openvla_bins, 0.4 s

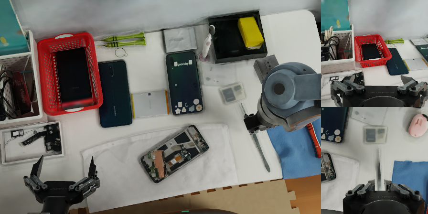R 220 53 1038, 0 28 96, 95 -29 9, 21. L -195 103 953, 1 -65 76, 100 1 -1, 104. Camera 1054, 0 -28 -96

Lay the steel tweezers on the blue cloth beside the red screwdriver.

128 131 141 128 128 126 55 128 128 128 128 128 128 255
